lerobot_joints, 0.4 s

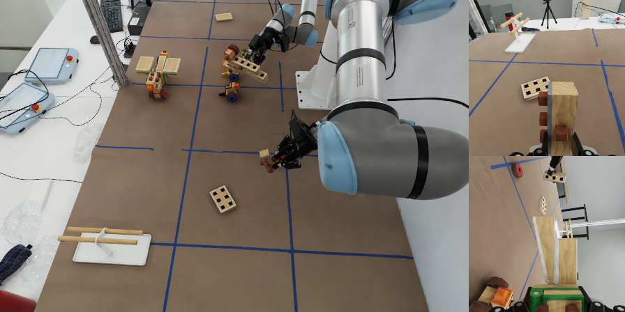R joints 11 -60 87 -7 66 -70, 368 58 193, 55 77 -31, 24 21 95, 64. L joints 11 -56 -128 -103 -38 -122, 266 524 122, 72 17 -67, 16 -98 -8, 31. Camera 385 1124 1007, 2 -57 -82, -100 -4 0
{"right_j1.pos": 10.5, "right_j2.pos": -59.5, "right_j3.pos": 86.6, "right_j4.pos": -6.7, "right_j5.pos": 66.0, "right_j6.pos": -70.0, "right_grip.pos": 73, "left_j1.pos": 11.5, "left_j2.pos": -55.8, "left_j3.pos": -128.3, "left_j4.pos": -102.9, "left_j5.pos": -38.2, "left_j6.pos": -122.2, "left_grip.pos": 36}

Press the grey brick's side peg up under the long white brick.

{"right_j1.pos": 10.5, "right_j2.pos": -59.6, "right_j3.pos": 86.8, "right_j4.pos": -6.7, "right_j5.pos": 66.0, "right_j6.pos": -70.0, "right_grip.pos": 28, "left_j1.pos": -19.7, "left_j2.pos": -74.7, "left_j3.pos": -136.6, "left_j4.pos": -108.5, "left_j5.pos": -80.8, "left_j6.pos": -65.6, "left_grip.pos": 0}
